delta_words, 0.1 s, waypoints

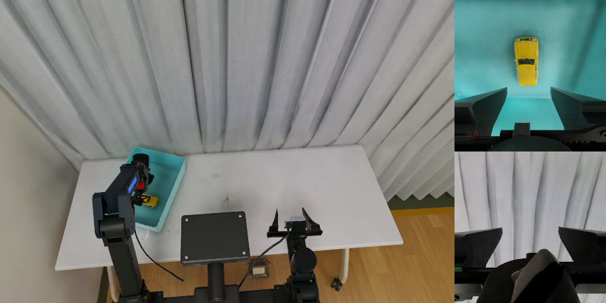R 214 862 338, -2 6 100, -100 5 -3, 84. L -354 1035 481, -23 97 9, -24 3 -97, 63. Camera 1134, 0 83 56, 100 0 0

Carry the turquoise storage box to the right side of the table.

L left 15 up 34 near 51 cw 1 tipright 4 close 13
